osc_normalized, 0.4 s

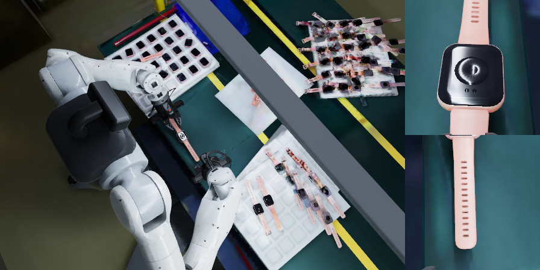R 227 -142 125, 2 56 -83, 100 -4 0, 39. L 225 67 81, 1 -56 -83, -100 -1 0, 17. Camera 90 -350 1278, 16 26 -95, 83 -56 -1

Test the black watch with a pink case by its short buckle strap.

[-0.001, 0.002, 0.000, 0.000, 0.000, 0.000, 0.01, 0.002, 0.003, -0.346, -0.001, 0.000, 0.000, 1.00]
